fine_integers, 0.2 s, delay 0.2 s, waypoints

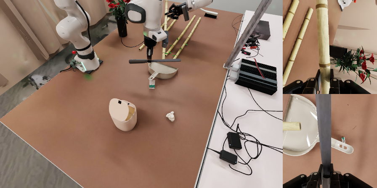R 498 -447 194, -1 -3 -100, 39 -92 2, 17. L 376 97 233, -86 -31 -41, -33 -28 90, 21. Camera 817 -1084 770, -32 52 -79, 87 49 -3
49818,-44659,19423,30572,6124,-284,1706,37611,9724,23260,18053,-10740,-8592,2095

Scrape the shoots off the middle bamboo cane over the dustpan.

50120,-43676,25867,30874,6575,-697,41,37500,10022,23418,18707,-11359,-8052,34
